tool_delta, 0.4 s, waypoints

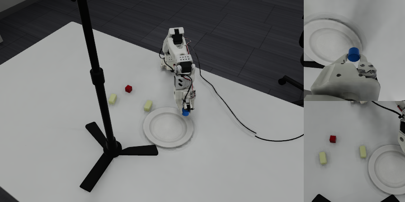R 117 653 566, 4 95 -31, 99 0 15, 24. Camera 712, 0 73 68, 100 0 0

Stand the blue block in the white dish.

R483432524507500525489
